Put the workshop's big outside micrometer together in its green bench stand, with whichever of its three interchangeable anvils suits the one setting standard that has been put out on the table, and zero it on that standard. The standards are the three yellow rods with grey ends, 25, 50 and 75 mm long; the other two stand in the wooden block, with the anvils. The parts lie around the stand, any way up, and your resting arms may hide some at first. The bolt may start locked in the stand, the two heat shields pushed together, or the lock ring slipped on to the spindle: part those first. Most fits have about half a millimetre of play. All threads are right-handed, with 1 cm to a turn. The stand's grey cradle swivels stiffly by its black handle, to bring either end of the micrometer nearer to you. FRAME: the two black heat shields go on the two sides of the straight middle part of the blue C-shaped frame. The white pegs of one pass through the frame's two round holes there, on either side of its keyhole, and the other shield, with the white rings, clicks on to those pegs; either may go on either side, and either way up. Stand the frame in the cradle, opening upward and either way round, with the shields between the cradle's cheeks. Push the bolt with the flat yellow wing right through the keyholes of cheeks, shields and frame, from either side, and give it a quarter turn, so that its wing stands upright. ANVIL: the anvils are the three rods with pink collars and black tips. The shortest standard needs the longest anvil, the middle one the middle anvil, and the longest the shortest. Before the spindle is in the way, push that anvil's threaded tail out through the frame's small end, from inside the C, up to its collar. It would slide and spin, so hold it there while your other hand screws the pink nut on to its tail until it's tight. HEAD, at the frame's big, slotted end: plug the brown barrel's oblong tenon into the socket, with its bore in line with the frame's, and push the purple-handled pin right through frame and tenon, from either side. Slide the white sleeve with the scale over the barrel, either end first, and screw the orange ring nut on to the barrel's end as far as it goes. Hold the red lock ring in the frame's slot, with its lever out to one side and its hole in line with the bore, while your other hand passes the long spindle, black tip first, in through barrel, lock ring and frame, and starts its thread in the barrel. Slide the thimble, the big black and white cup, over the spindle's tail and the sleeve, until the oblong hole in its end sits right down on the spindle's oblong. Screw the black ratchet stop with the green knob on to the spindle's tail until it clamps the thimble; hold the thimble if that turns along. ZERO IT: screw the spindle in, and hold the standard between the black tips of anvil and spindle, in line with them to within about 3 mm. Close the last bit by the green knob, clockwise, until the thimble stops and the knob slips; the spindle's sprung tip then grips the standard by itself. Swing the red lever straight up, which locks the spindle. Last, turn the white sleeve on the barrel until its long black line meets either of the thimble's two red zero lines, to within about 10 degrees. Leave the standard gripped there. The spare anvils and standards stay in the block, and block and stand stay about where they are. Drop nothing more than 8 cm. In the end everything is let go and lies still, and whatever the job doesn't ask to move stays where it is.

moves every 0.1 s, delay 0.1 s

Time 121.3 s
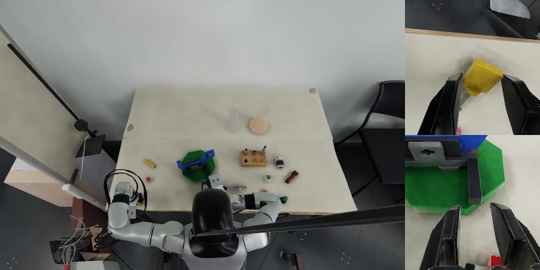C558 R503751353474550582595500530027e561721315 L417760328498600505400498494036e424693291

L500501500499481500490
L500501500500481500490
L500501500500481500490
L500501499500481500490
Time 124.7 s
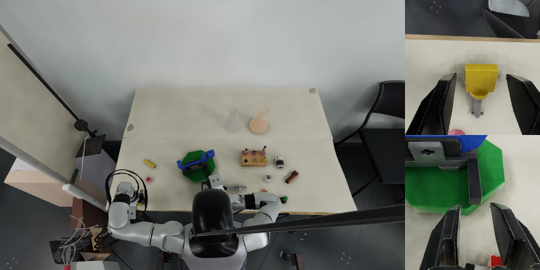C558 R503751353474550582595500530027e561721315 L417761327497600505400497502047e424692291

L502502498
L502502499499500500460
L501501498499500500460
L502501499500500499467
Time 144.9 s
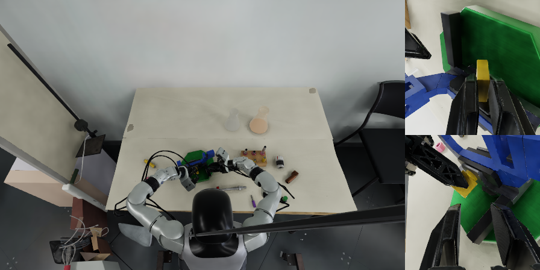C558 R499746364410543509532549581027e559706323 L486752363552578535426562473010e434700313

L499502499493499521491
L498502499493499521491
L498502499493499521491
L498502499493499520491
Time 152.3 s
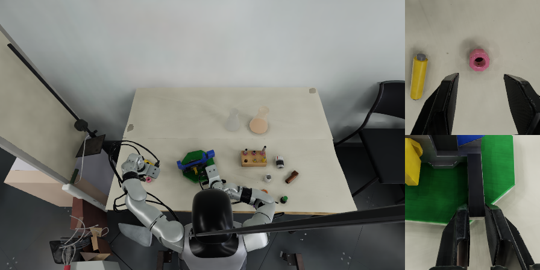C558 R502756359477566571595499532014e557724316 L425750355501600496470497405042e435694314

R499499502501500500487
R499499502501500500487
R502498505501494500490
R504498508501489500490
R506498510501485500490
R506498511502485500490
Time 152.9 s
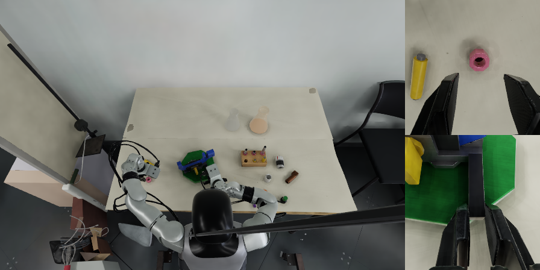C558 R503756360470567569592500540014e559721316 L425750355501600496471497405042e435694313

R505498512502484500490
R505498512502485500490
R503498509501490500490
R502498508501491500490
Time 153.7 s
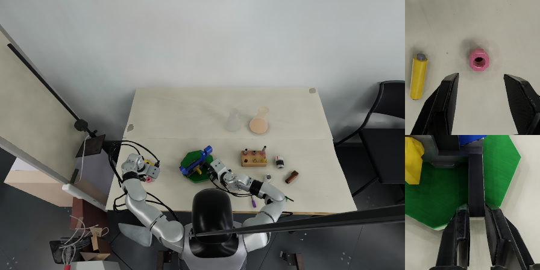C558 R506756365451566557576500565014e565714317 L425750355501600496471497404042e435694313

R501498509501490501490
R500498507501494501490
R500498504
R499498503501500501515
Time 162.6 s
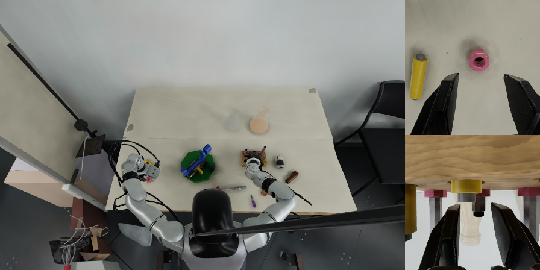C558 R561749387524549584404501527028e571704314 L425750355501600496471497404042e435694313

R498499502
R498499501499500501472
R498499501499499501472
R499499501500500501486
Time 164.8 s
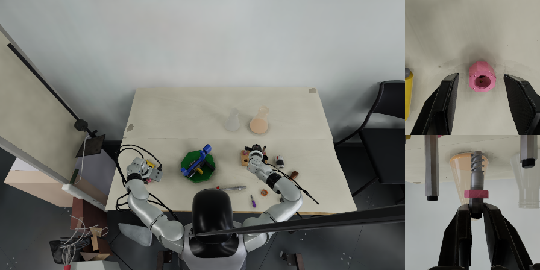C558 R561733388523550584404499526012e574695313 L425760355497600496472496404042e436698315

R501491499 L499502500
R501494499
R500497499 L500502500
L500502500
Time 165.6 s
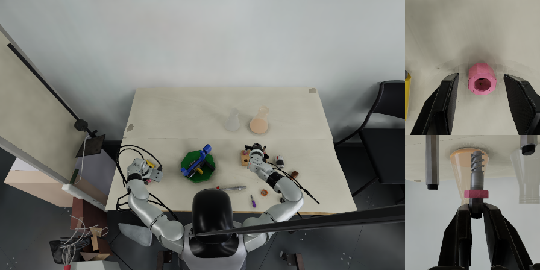C558 R561730388523550584404500527012e574693312 L425761355497600496472496404035e436699315

L500500500500500501472
L500500500500500500477
L500500500500500500477
L500500500500500500477
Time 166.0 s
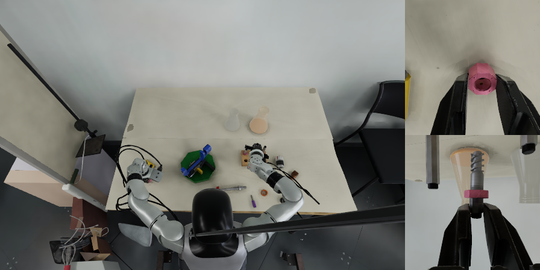C558 R561730388523550584404500527012e574693312 L424761355497600496472496404024e436699315

hold
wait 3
R489495492497500504490 L500493500
R477489484493501509490 L500485500
R469485480491501512490 L500479500
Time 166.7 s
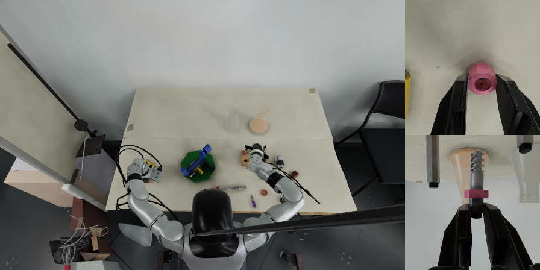C558 R559729386523552582404498528012e574692312 L424760355497600496472496404024e435698315

R465488480489500514490 L504483500499496496490
R464491480488500515490 L509489500498493491490
R470495485490500512490 L510492502499492490490
R467496486490499513490 L512495502500491488490
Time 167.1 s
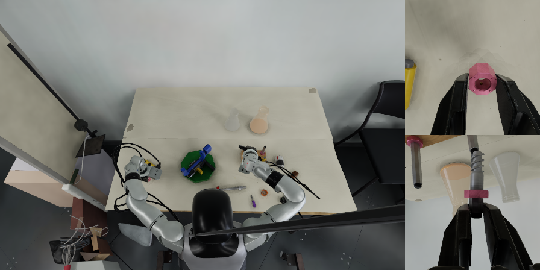C558 R549723379515564575406487530012e573689312 L425756355501600494477494403024e435696314

R463496485488499515490 L514497501499489487490
R470496488491499513490 L512498502499491489490
R469497489490499514490 L512497503499490488490
R466497489489499516490 L513497503499488485490
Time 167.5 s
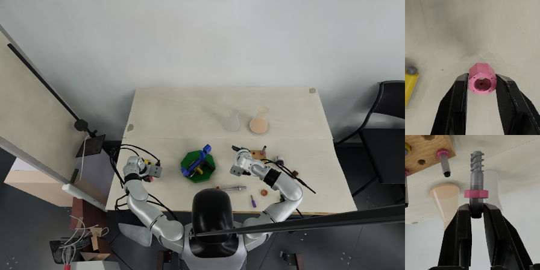C558 R538722374504575566408477532012e571688314 L429755354515599492487494401024e435698314

R472497492491499512490 L510497503500490488490
R474498493491499513490 L511495504500489488490
R468499493490498516490 L512495502499488486490
R460500492488497520490 L513495501498485483490
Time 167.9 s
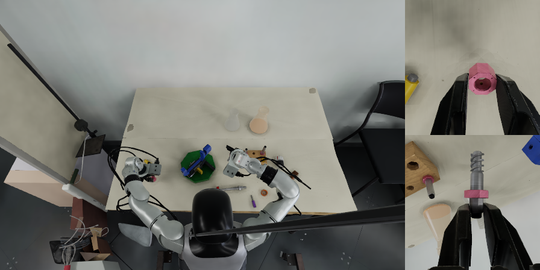C558 R528721371491582557412467533012e568687317 L433755354530595493499493400024e436701315

R459499493487497520490 L514494502498485482490
R459500495487497520490 L514493502498485482490
R459501496488496521490 L514493502498484482490
R460502498489496521490 L513492502498484482490
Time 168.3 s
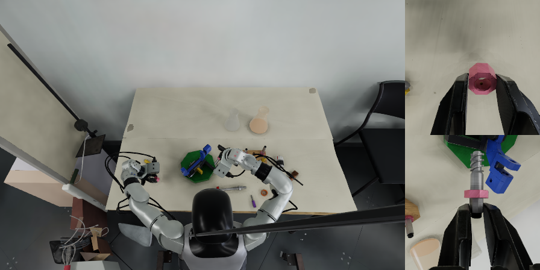C558 R514722367470585543419454536012e564689321 L437755353549587496515488402024e435704313

R461504498488495521490 L513492501498485482490
R461506499488495521490 L513491501498485482490
R462507501489495521490 L513490501498485482490
R462508502489495521490 L513489501498485482490
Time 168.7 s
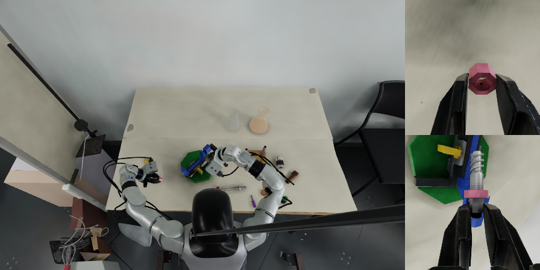C558 R500724366448581528430441540012e559693325 L441754353565576504529480407024e432704310

R462509504489494522490 L514489501498485482490
R463512507490494522490 L513488501498485482490
R464514510490495522490 L513488501498485481490
R478509508494497514490 L509490502499490487490
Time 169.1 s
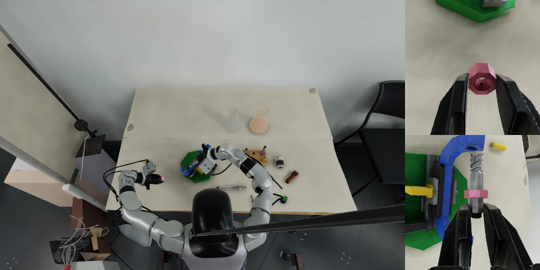C558 R486729367428569512442431544012e550700328 L445752352577562514541469414024e429703305

R492503505497500507490 L509489502499490487490
R500499502 L509488502499488486490
R496498498 L510487500498486483490
R496499498 L512486500498485482490
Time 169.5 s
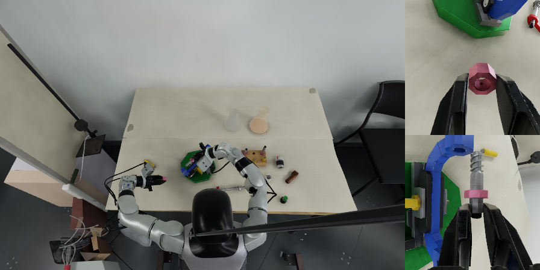C558 R483730369423563510447429546012e545702329 L448750351583550524547459422024e427703302

R497499498 L512485500498485481490
R497499499 L512484500499485481490
R498500499 L512483500499485482490
L512482500499485482490
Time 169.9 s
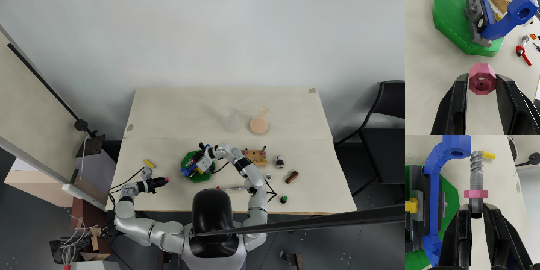C558 R482730369422562509448428547012e545702329 L452747349586534538551446433024e425702296

L512482500499485482490
L512483499499485482490
L513479500501486482490
L515470505504487483490
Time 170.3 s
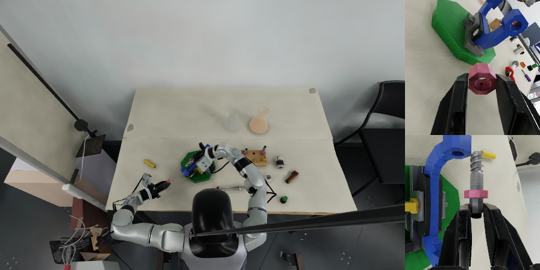C558 R482730369422562509448429547012e545702329 L455747346582521553551430449024e423702289

L516465509506487483490
L515465507506487483490
L514470509506491488490
L513477511505495493490
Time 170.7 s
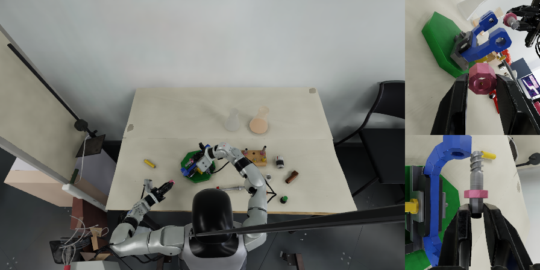C558 R482730369422562509448429547012e545702329 L459742345574505568544420458024e423709278

L512485509503498497490
L510491506501498497490e504515493
L509491505501498497490e505517492
L509492504
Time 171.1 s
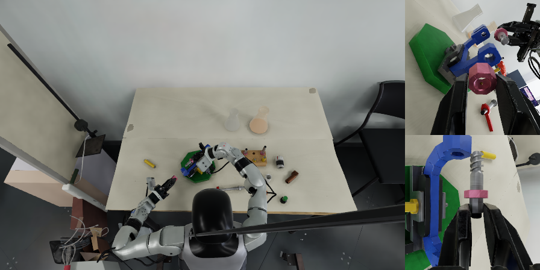C558 R482730369422562509448429547012e545702329 L463738349570500572541418460024e424713276

L508492503502499499490
L507493502
L505493501
L503493501e503507496
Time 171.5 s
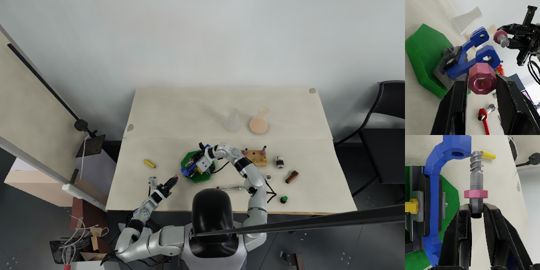C558 R482730369422562509448428547012e545702329 L465738350568499573540417461024e425717275

L502494500e503507496
L501494499
L500495499
L500496499
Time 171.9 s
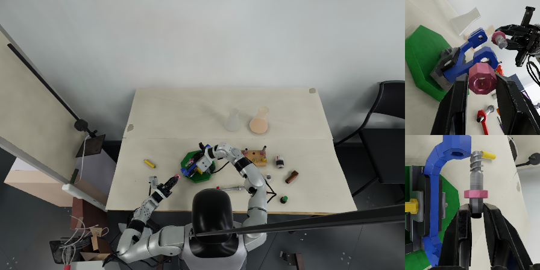C558 R482730369422562509448428547012e545702329 L465738350569498573540417460024e426719274

L501495500
L501497500
hold
hold
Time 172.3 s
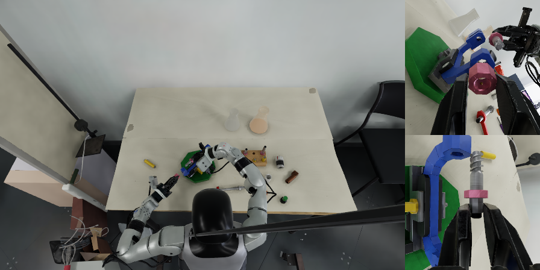C558 R482730369422562509448428547012e545702329 L465736350569497573540418459024e426719274

hold
R500506500
R500511500499500501490
R501514501
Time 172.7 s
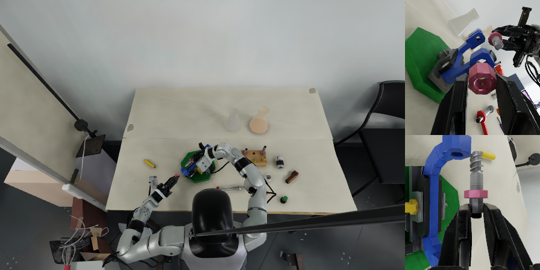C558 R482730369422562509449428547012e544702329 L465736350569497573540418459024e426719274

R503512501
R503510501
R502511500
R503513500499501499490
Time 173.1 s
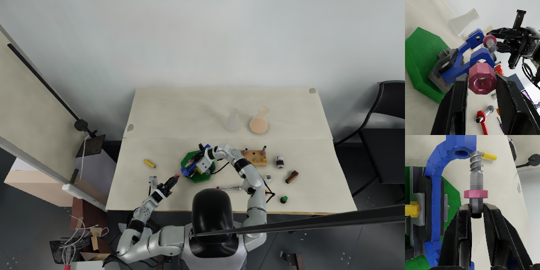C558 R481733369421561508449428547012e543704329 L465736350569497573540418459024e426719274

R502514500
R502513500
R502510500
R503507500
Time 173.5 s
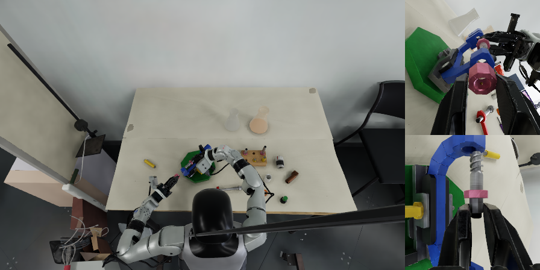C558 R481736369421561508450428548012e543705329 L465736350569497573540418459024e426719274

R502505499
R502505499
R502505499
R502503500
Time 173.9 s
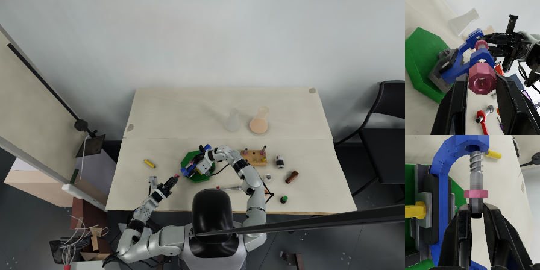C558 R482737369421561508449428548012e543705329 L465736350569497573540418459024e426719274

R502502500
hold
hold
hold
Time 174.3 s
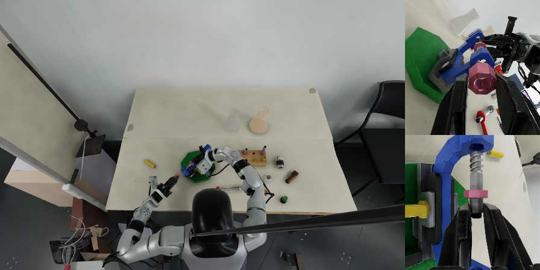C558 R482737369422561508449429548012e543705329 L465736350569497573540418459024e426719274

hold
R500500500500501499490
R501500500500502499490
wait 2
R497500498
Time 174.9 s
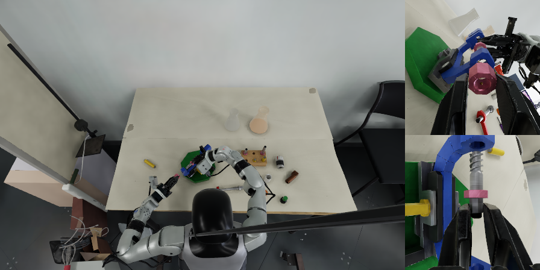C558 R482737369422562509449429549012e544705329 L465736350569497573540418459024e426719274

R496500497
R495500496
R497500496
R497500496
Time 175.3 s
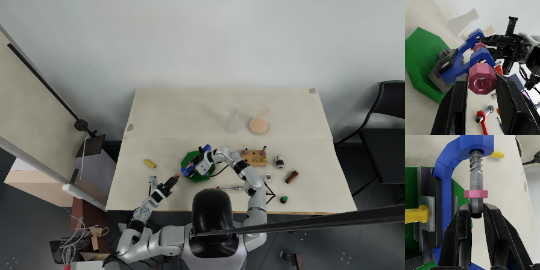C558 R481737368422562509449429549012e544706329 L465736350569497573540418459024e426719274

R496500496
R497500497
R498500497
R498500497
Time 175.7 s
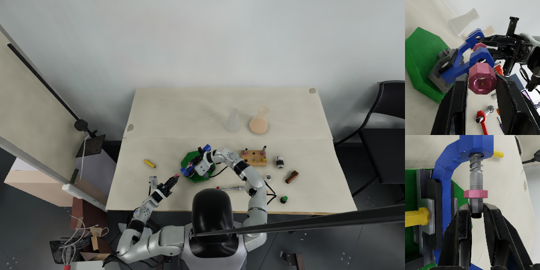C558 R481737367422562510450429549012e545706329 L465736350569497573540418459024e426719274

R498500497
R498500497
R498500497
R498500497
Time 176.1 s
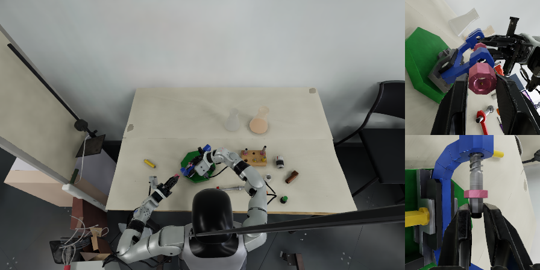C558 R481737367423562511450429549012e545706329 L465736350569497573540418459024e426719274

R498500497
R498500497
R498500498
R498500498
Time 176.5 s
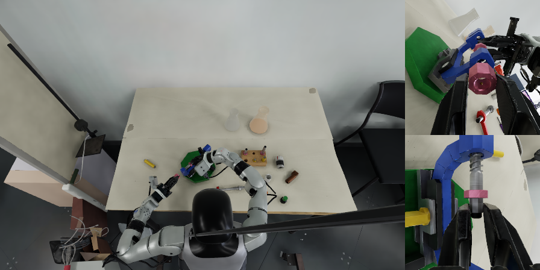C558 R481737367423562511450429549012e545706329 L465736350569497573540418459024e426719274

R498500499
R499500500
R504500504
R504500505
